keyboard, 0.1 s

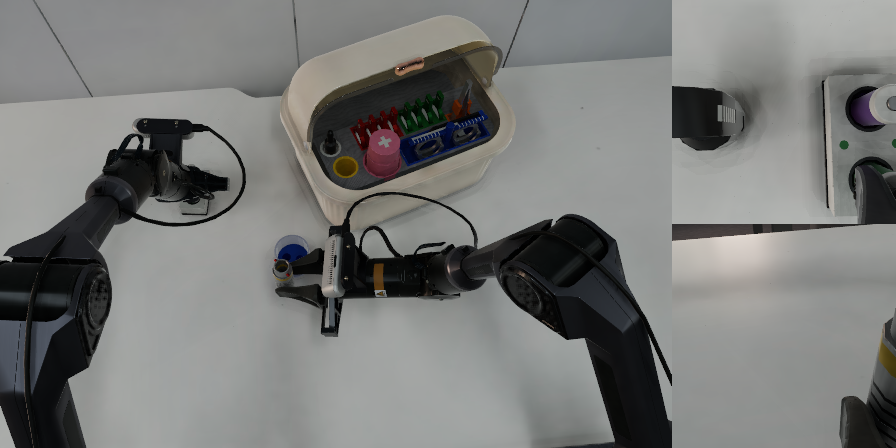R -73 814 302, -96 26 6, 7 1 100, 29. L -244 828 471, 1 91 42, 100 1 -3, 16. Camera 896, 0 90 44, 100 0 0

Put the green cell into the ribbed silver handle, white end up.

R> x10 L> x5
